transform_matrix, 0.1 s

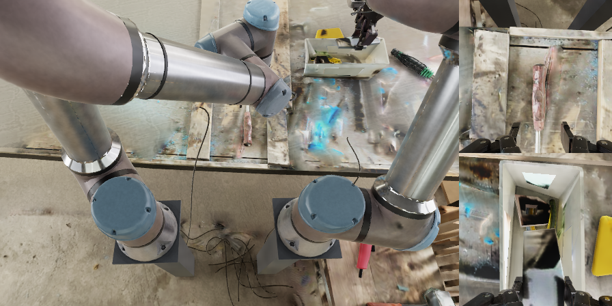R 608 -456 112, -1 1 -100, 100 -3 -1, 50. L 358 -75 112, 0 0 -100, 4 100 0, 51. Camera -178 12 840, 45 -3 -89, -3 -100 2
right matrix: 0.031 0.999 -0.006 0.608 0.999 -0.031 0.006 -0.456 0.006 -0.006 -1.000 0.112; gripper: 0.050
left matrix: -0.999 0.042 -0.004 0.358 0.042 0.999 0.003 -0.075 0.004 0.003 -1.000 0.112; gripper: 0.051

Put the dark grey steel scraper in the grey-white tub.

right matrix: 0.033 0.999 -0.005 0.608 0.999 -0.033 0.006 -0.460 0.006 -0.006 -1.000 0.084; gripper: 0.010
left matrix: -0.999 0.042 -0.003 0.358 0.042 0.999 0.002 -0.075 0.003 0.002 -1.000 0.112
